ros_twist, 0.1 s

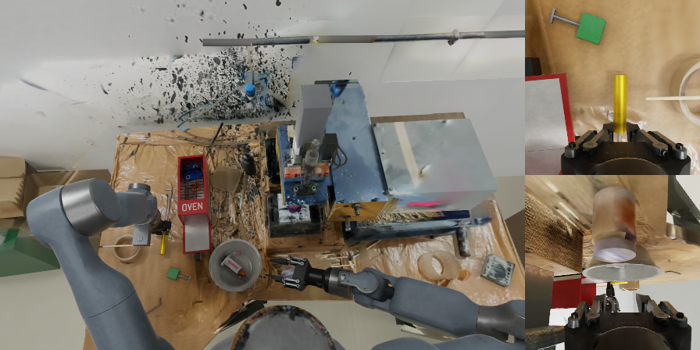R 299 -20 115, 32 87 -38, -94 34 1, 42. L 455 332 29, 8 0 -100, 4 100 0, 18. Camera 48 24 1187, 47 -3 -88, -5 -100 1

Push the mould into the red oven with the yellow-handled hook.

right_twist: {linear: {x: 0.000, y: 0.000, z: 0.000}, angular: {x: 0.00, y: 0.00, z: 0.00}}
right_gripper: {position: 0.042}
left_twist: {linear: {x: 0.003, y: -0.004, z: -0.014}, angular: {x: 0.00, y: 0.00, z: 0.00}}
left_gripper: {position: 0.000}
